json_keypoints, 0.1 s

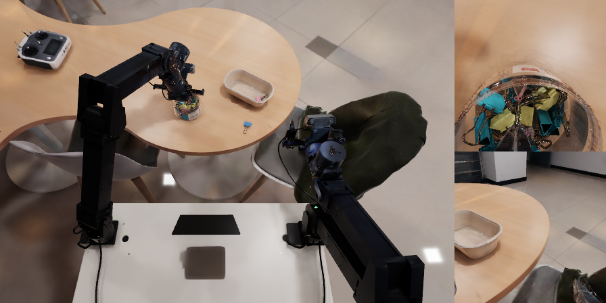R 291 -290 155, 99 4 -15, 4 -100 0, 87. L 450 99 56, 19 -15 -97, -25 -96 10, 2. Camera -186 -33 826, 49 -2 -87, 0 -100 3
{"right": {"points": [172.3, -294.8, 173.1, 288.7, -236.6, 155.7, 293.0, -343.3, 155.3]}, "left": {"points": [427.0, 116.7, 172.6, 447.0, 88.7, 57.1, 452.4, 109.7, 55.0]}}

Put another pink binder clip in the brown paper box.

{"right": {"points": [172.3, -294.8, 173.3, 288.8, -236.1, 155.9, 293.1, -343.8, 155.5]}, "left": {"points": [420.4, 117.0, 206.1, 442.0, 89.5, 90.8, 447.2, 108.9, 88.9]}}
